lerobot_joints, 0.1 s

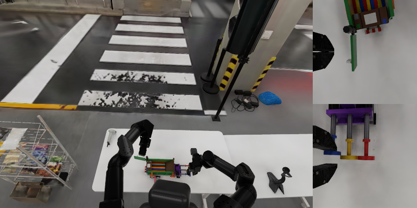R joints -61 -52 86 -86 -133 46 -55, 387 -263 69, 0 0 -100, -3 -100 0, 25. L joints -91 7 -112 -34 -31 -69 -51, 534 137 191, 3 17 -98, 21 96 18, 0. Camera -95 78 1398, 69 -4 -72, -2 -100 3
{"right_j1.pos": -60.9, "right_j2.pos": -51.9, "right_j3.pos": 85.9, "right_j4.pos": -86.4, "right_j5.pos": -133.0, "right_j6.pos": 45.6, "right_j7.pos": -54.7, "right_grip.pos": 25, "left_j1.pos": -90.5, "left_j2.pos": 7.3, "left_j3.pos": -112.0, "left_j4.pos": -34.4, "left_j5.pos": -31.2, "left_j6.pos": -68.9, "left_j7.pos": -50.7, "left_grip.pos": 0}

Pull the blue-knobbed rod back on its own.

{"right_j1.pos": -61.0, "right_j2.pos": -52.5, "right_j3.pos": 85.8, "right_j4.pos": -86.3, "right_j5.pos": -132.8, "right_j6.pos": 46.1, "right_j7.pos": -54.1, "right_grip.pos": 24, "left_j1.pos": -90.5, "left_j2.pos": 7.4, "left_j3.pos": -112.0, "left_j4.pos": -34.4, "left_j5.pos": -31.2, "left_j6.pos": -68.9, "left_j7.pos": -50.7, "left_grip.pos": 0}
